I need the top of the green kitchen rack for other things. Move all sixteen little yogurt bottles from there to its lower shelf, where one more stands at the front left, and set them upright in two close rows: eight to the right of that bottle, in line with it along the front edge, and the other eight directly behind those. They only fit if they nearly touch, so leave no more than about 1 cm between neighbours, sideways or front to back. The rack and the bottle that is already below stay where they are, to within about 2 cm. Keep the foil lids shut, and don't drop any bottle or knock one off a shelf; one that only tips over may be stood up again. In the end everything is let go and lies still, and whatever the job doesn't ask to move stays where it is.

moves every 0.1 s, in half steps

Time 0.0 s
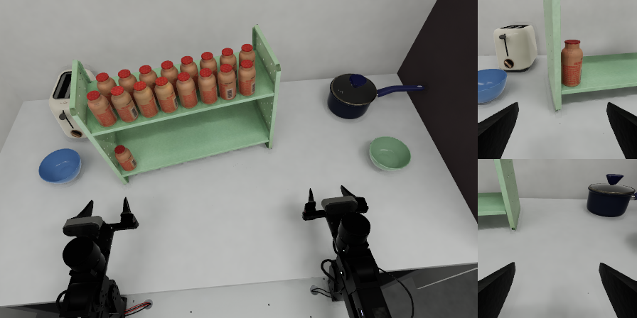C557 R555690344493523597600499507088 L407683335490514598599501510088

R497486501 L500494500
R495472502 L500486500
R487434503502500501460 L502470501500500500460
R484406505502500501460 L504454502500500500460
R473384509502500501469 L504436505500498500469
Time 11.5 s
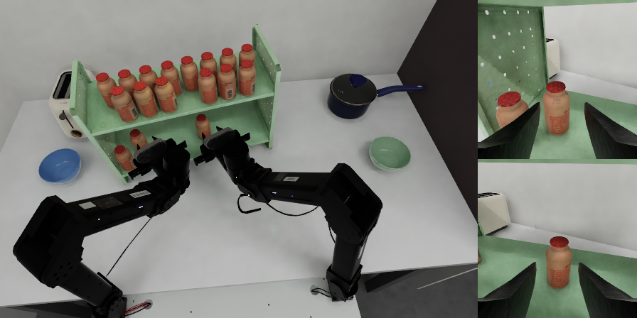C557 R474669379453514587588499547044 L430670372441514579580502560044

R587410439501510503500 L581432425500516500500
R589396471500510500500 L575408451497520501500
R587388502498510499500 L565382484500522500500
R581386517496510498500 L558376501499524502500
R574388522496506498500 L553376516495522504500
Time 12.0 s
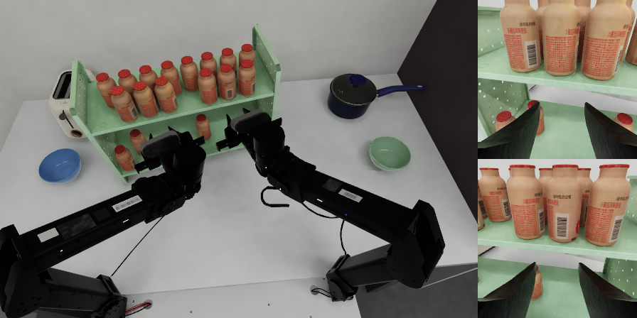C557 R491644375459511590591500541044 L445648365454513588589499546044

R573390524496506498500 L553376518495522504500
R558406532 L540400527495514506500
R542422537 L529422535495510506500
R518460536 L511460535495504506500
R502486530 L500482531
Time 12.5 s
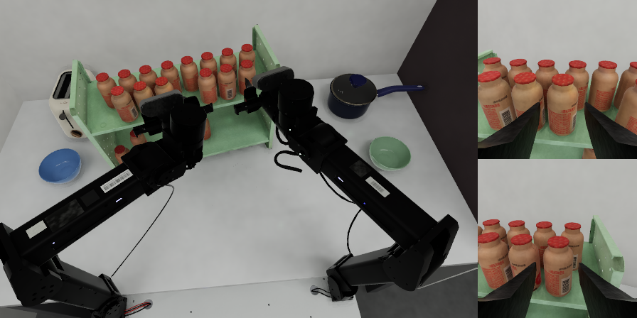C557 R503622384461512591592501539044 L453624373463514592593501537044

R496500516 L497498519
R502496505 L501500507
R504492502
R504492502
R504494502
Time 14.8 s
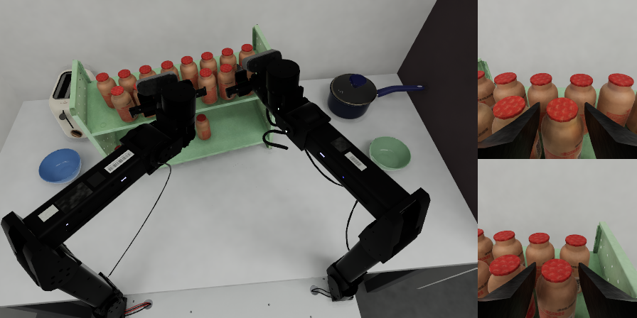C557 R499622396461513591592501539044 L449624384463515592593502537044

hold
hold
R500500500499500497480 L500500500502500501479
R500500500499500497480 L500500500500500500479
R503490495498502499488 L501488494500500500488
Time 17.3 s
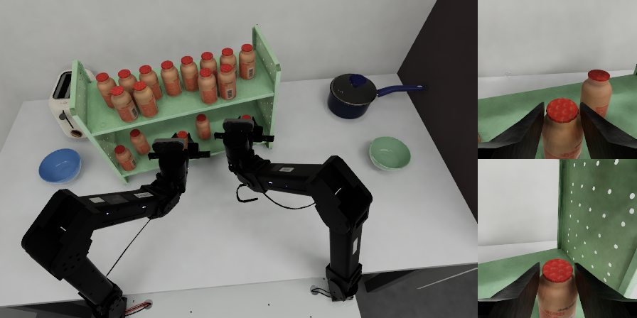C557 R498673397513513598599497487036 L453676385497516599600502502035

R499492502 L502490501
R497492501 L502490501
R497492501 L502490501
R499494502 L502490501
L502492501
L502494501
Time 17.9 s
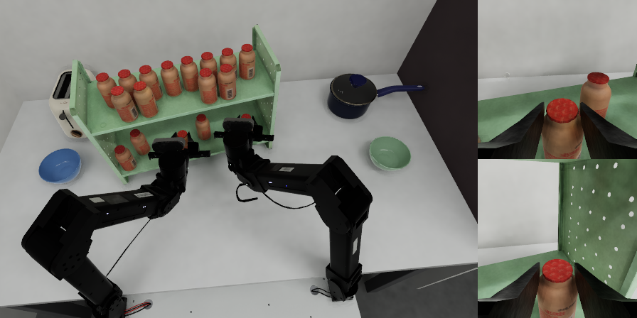C557 R498672397513512598599498487036 L453675386497515599600502502035

hold
hold
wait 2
R501500512 L503500513
R501500525 L502500526
R501504537 L501504538
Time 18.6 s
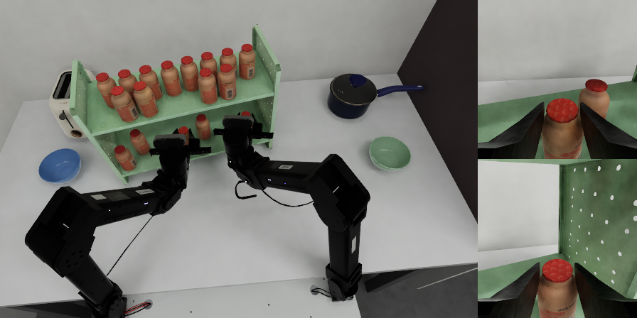C557 R498671400513512598599499487036 L454674389498514599600501502035

R500506543 L497508546
R501508541 L500510545
R501506538 L499510542
R502506528 L498510530
R500506518 L496510521
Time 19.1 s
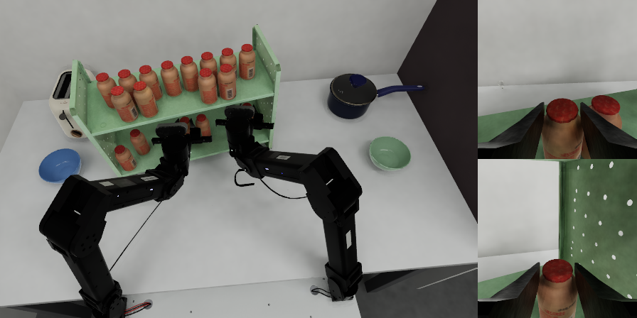C557 R499672409514512598599499486036 L454674398498514599600501502035

R500510509 L497514510
R498514504 L497518505
R497512501 L498516504
R498506499 L497510501
R498504499 L497508501
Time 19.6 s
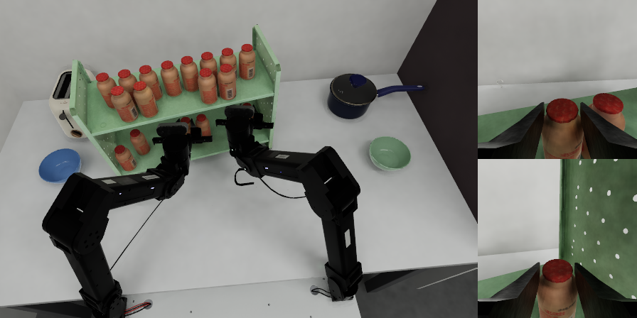C557 R499673410513512598599499487036 L454675399498514599600501502035

R498504499 L497508501
R498504499 L497508501
R498504499 L497508501
R498504499 L497506501
L498506499
L500504500
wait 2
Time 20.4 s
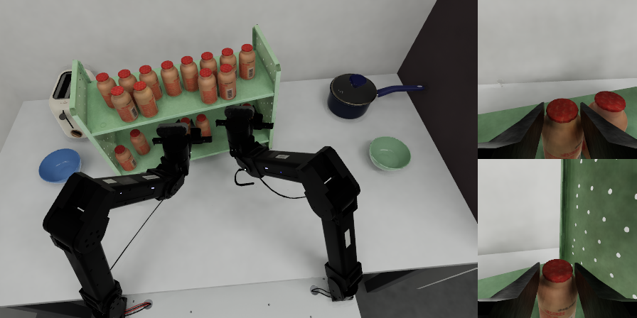C557 R499674410513512598599499487036 L453676399497515599600501502035

hold
R500500500500500500514 L500500500500500500514
R500498500500500500509 L500500500500500500508
R500492487500500500505 L500492487500500500505
R498488474 L500488473
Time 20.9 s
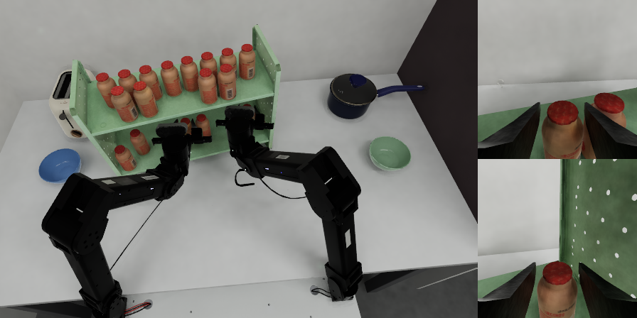C557 R499673409513512598599499487044 L453674398498514599600501502043

R493482434 L502484429
R490484401 L504488396
R484474377498496499500 L496472377497494501500
R482462372497494501500 L482458372497490501500
R471430393497490501500 L459430396497486501500
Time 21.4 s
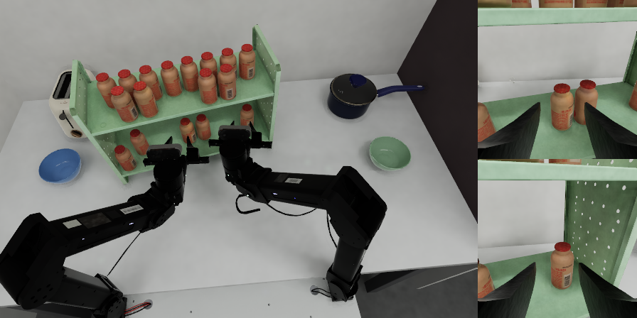C557 R494664384507512599600499493044 L453664373496513599600501504043

R462408416498486499500 L442412421497482501500
R455390448499484497500 L429398450495480502500
R451382468497484496500 L427392467495482502500
R449382481496484494500 L424394477494486504500
R447384484496484494500 L425398480494488504500
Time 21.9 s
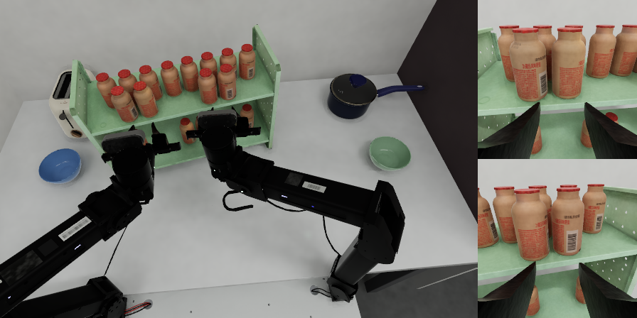C557 R482635374494510599600502505044 L436636363483512598598499517043

R454406501496490494500 L436414494494492504500
R460430513496494491500 L446432508494496504500
R474468520496496491500 L468466519493500505500
R488490523496498491500 L485488521494502504500
R496502516496500494500 L495502513495502502500
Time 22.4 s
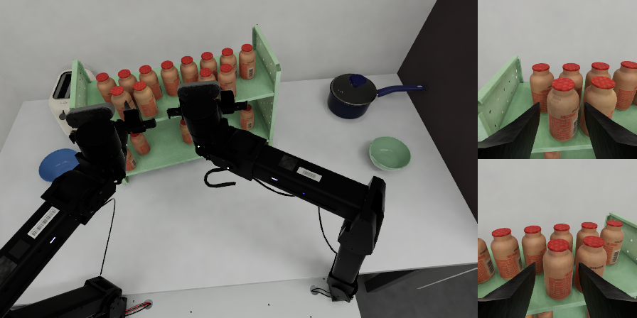C557 R474621377491511599600501509044 L427623366479513597598501521043

R499504506 L498504504
hold
hold
hold
R499502515 L497500514
R497500532 L496498529
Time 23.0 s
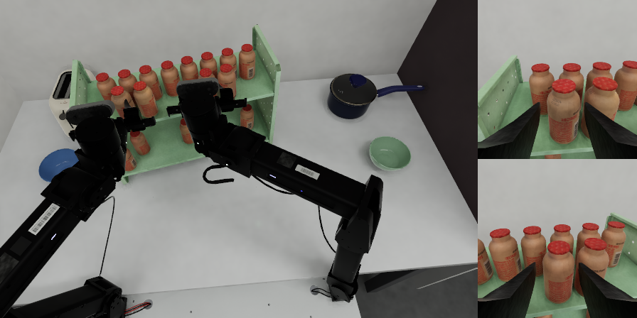C557 R474621379491512599600500509044 L426623368479514597598501521043

R497502546 L495500545
R495504549 L493500548
R493502539 L493496539
R494502529 L497494528
R499502515 L500496513
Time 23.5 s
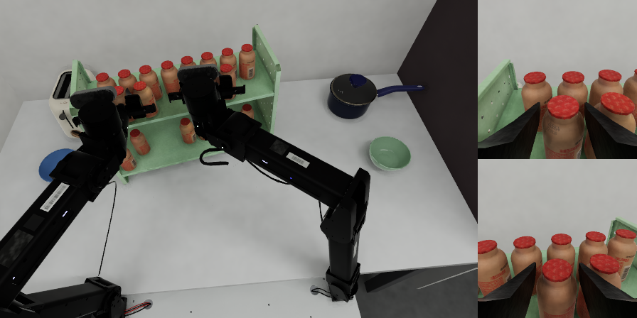C557 R473622389491512599600500509044 L425624377480515597598501520043

R498502504 L500496504
hold
hold
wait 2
R500502500500500500479 L500498500502500501480
R500500500500500500479 L500498500500500500480
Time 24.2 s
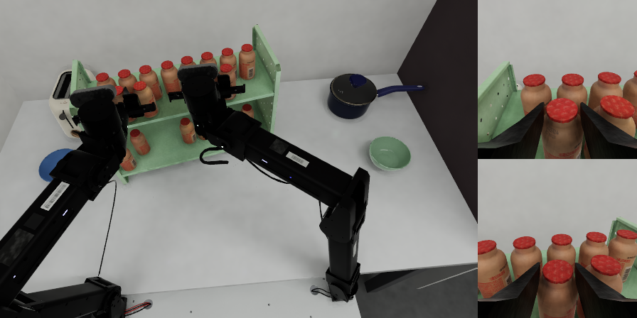C557 R473622389491513599600499509036 L425623377480514597598501520035

R501488494500500500488 L501488494500500500488
R503478486500500500489 L503478486500500500489
R507474452500500500489 L510474454502500501489
R513474421 L515476422
R526494410503500504490 L521504412503496499490
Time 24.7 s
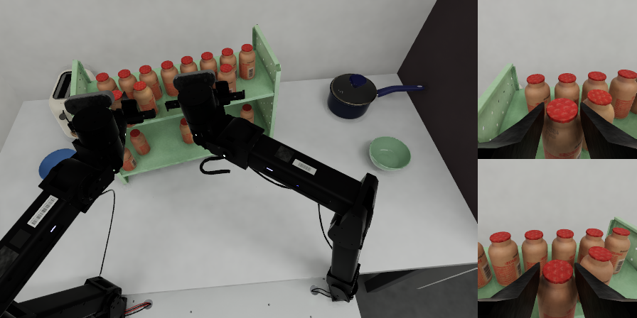C557 R473620381490514598599496511036 L427620370482514597598502518035

R535518419502498505490 L526534419500492500490
R544562453504490506490 L534580450498486499490
R551590479503482508490 L535606475501480498490
R549604500504472509490 L535620498502474496490
R545602509504466509490 L535618507505472496490
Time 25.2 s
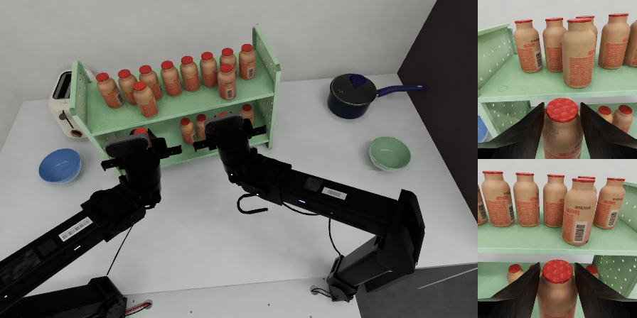C557 R484640370478517596597496523036 L436640359473516595596506527035

R530598524506462510490 L526612520508470493490
R518594534506462510490 L519612530508470493490
R492580554506466510490 L496600552508474493490
R472568571508472511490 L481590569507478495490
R461542572509480509490 L467562573507486495490
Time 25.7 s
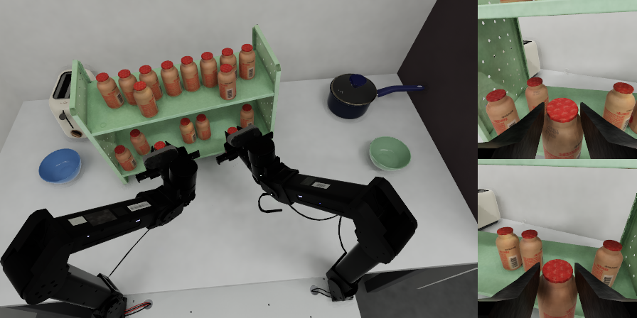C557 R487670382454519587588499547036 L438670371453515587588505547035

R459518567509488509490 L468540567505494496490
R468490549509496509490 L477516549505498496490
R479486532508498506490 L485508533
R492484516506500505490 L494502515
R496482507506500505490 L497498505
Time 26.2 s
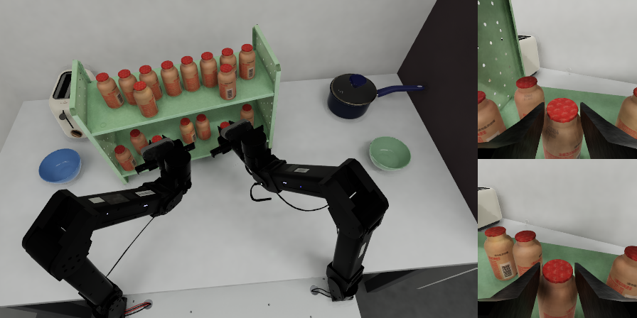C557 R482674390451517585586499550036 L434674380452515586588503548035

R498480504506500505490
R500480504506500505490
R501480503506500505490
R501480503506500505490
R499486502
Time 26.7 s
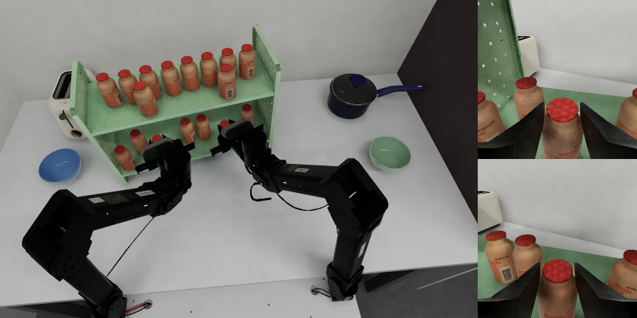C557 R482673390450515586586500550036 L434674380452514587588502548035

R500490500
R500494500
hold
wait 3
R495500511 L495502511
R489500521 L489502521
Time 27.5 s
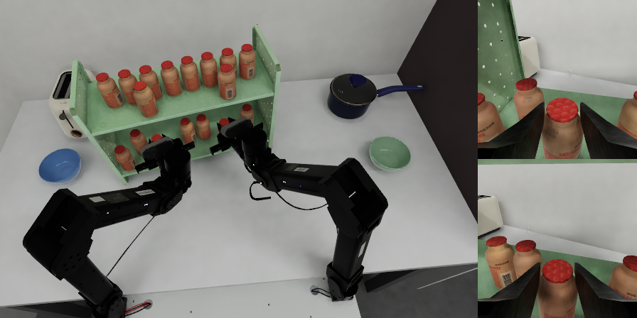C557 R482671391450513586586500550036 L434674380452514586587502549035

R481506533 L483504534
R476514537 L482504540
R477518536 L482504540
R480518535 L484504537
R485518526 L491504527
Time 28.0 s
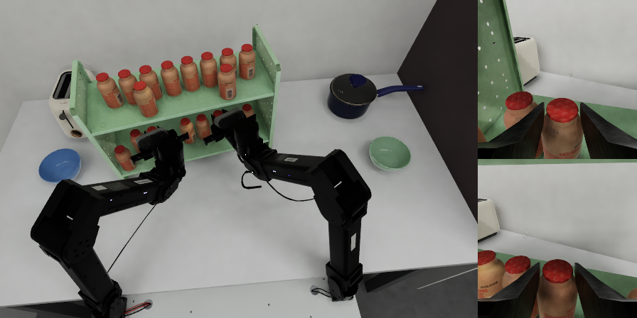C557 R476671400450511586587501550036 L428675389451514586587502550035

R489516517 L494504520
R495520506 L499508511
R498522504 L500510504
R499518502 L504508502
R500514500 L502506501
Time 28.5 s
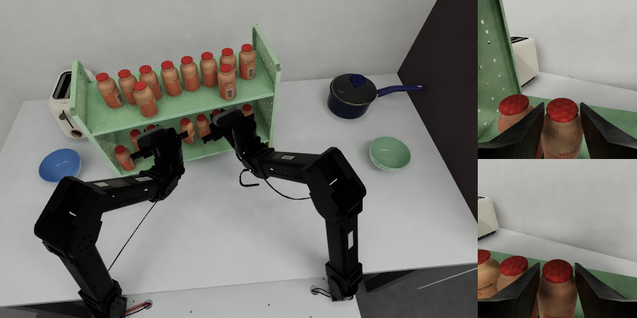C557 R475673401450512586586500550036 L428676391451514586587502549035

R500510500 L502506501
R500510500 L502506501
R500512500 L503506499
R500512500 L503504499
R500510500
R500506500
hold
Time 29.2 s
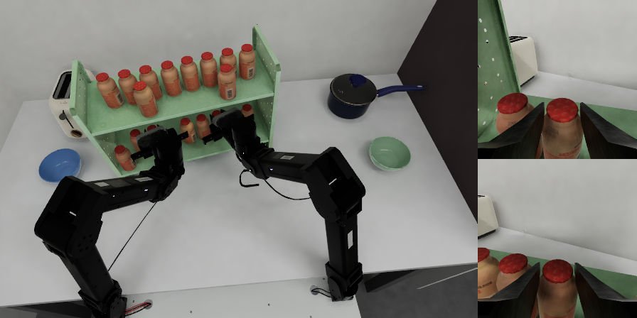C557 R475674401450513586586500550036 L428676391452514586587502549035

hold
R500502500498500499514 L500502500500500500514
R500502500498500499509 L500500500500500500509
R505496489498500499505 L505494489500500500505
R513488480 L511490479
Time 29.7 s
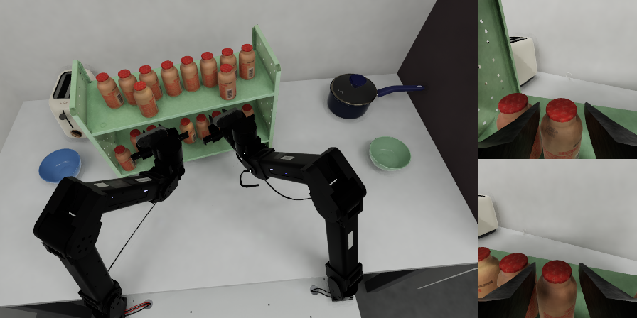C557 R476673400450513586586500550044 L429675390452514587588501548044

R531484448 L529484447
R546486423 L540484422
R558474404500504500500 L551474400497502501500
R564460398500510500500 L550462393499506502500
R554426416500518500500 L540428413499510502500
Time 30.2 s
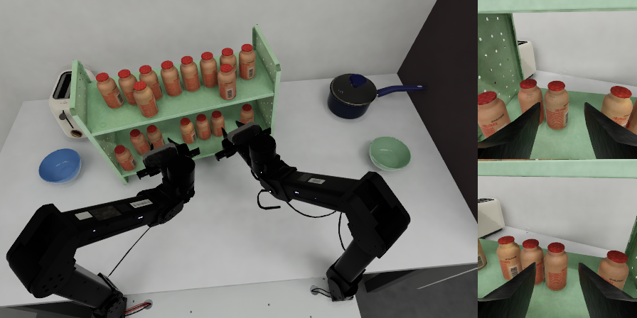C557 R488664381452512587588500548044 L440667370457513589590502543043

R542406436498524499500 L527404435499512502500
R526392466496526498500 L509382464497514501500
R516386486495528497500 L502376483496518503500
R509384500494524495500 L496376498495518504500
R507388504494522495500 L495380506495516504500
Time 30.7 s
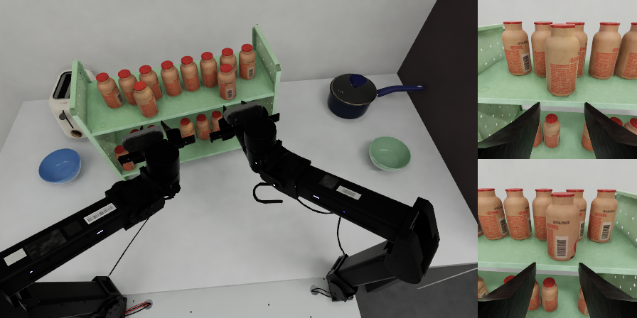C557 R490634376469509594595501531044 L443637365469513594595499532043

R502414514494514495500 L492404516495510506500
R499438524494508495500 L490426524495506506500
R495474527494504495500 L491462527495502504500
R497492523496502495500 L492484525
R496506512496500495500 L495498513
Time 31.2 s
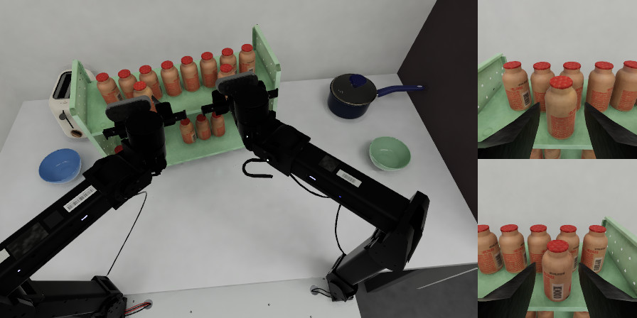C557 R489621381474511596596500526044 L441624369471513595596501529043

R498506504 L497498505
hold
hold
R501504498
R501504498
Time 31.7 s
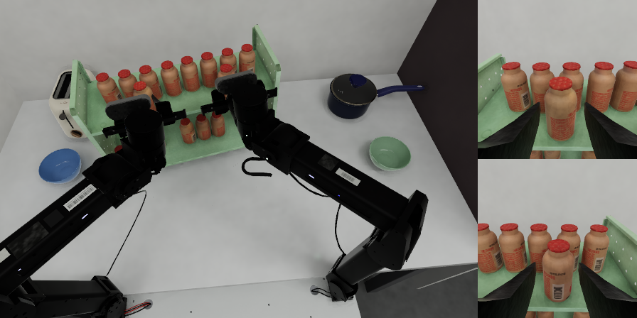C557 R488622381474512596596499527044 L440624370471514595596501529043

hold
hold
hold
hold
R496498516 L494500515
R493496532 L491500531
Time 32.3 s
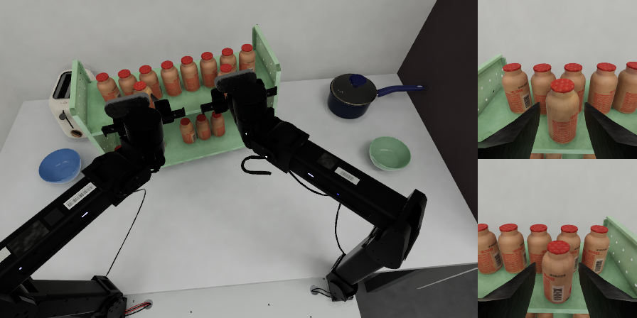C557 R488621383474513596596499527044 L439624372471514595596502529043

R489500544 L489498544
R487504547 L489496548
R489504539 L490496537
R490504529 L494498529
R493502514 L500498513
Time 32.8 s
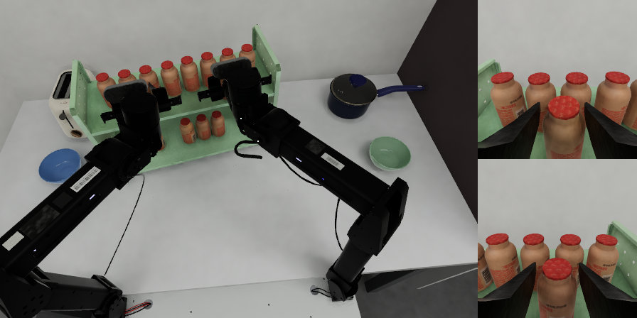C557 R486622391474513596596499526044 L437624380471515595596502529043

R497502505 L502498505
hold
hold
hold
hold
hold
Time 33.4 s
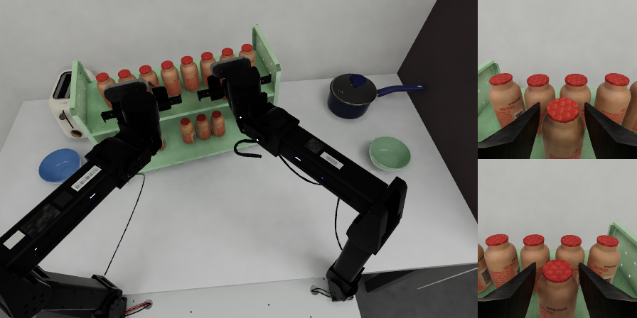C557 R486621392474513596596499527044 L437624381471514595596502529043

hold
hold
R499502502500500500479 L500498500500502500480
R499500502500500500479 L500498500500502500480
R502488492500500500488 L503486490499500502488
R505476482500500500489 L503474481500500500488
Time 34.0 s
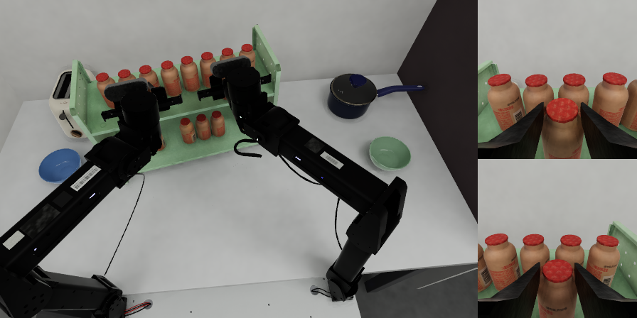C557 R486622392474514595596499527035 L438623380472515595596503527036

R518474444500500500489 L516474443500500500488
R529474409 L521480410
R537508406504502505490 L526522405
R537548423503504504490 L524566422
R530598459 L522612457
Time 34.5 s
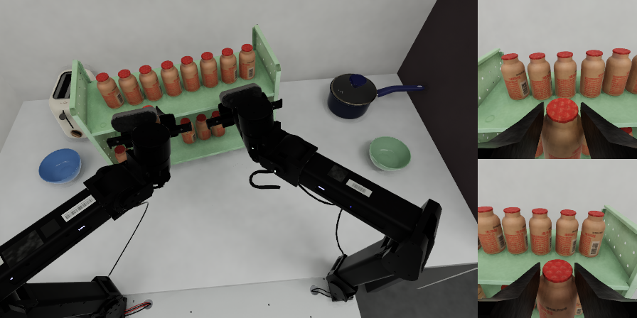C557 R492629374473516595596496528035 L445629363474515595596505526036

R524616483504504506490 L520630483505496496490
R516622504506502510490 L513636505505496494490
R511616514508502511490 L514632516506496492490
R499600546508500511490 L501620546506496492490
R489592571508500511490 L491610570506496492490
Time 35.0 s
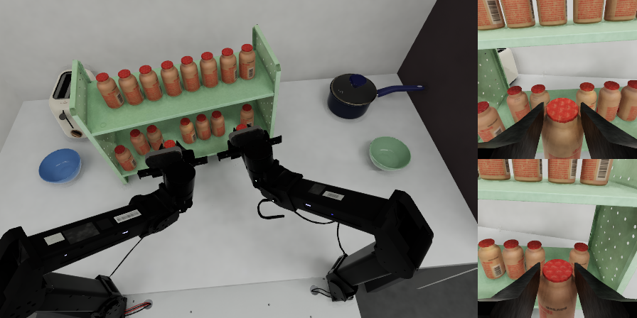C557 R494663378475518595596496526035 L448664367472516595596505528036

R481562580509500509490 L482578583507498495490
R478536579509498509490 L480552582507502495490
R480502562509498509490 L483522563507502495490
R485490542507500508490 L490506542506502496490
R492484520506500505490 L496496521
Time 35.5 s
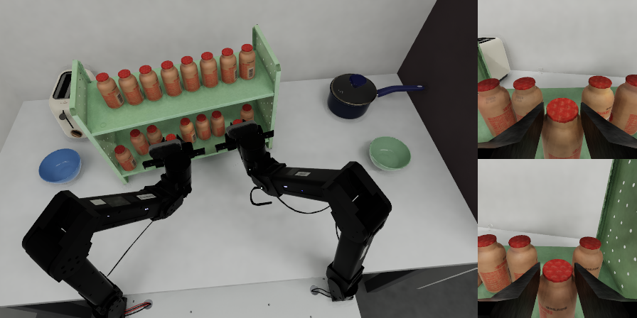C557 R491673392474516595597498526035 L444675382472515595596503528036

R495484506506500505490 L498494508
R497482501506500505490 L499494502
R499484502504500505490 L499494502
R499486502 L499494502
R499488502 L499494502
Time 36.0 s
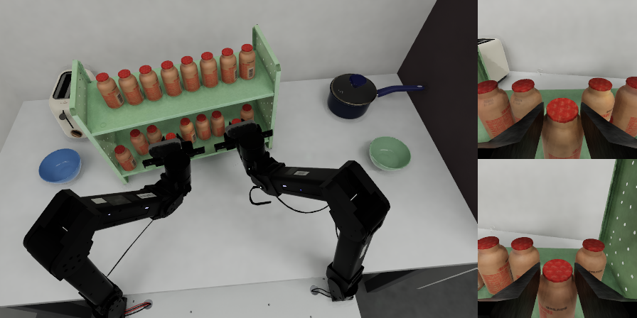C557 R491673392474515595596499527035 L444675383472515595596503527036

R499488502
R499488502
R500492500
R500496500
hold
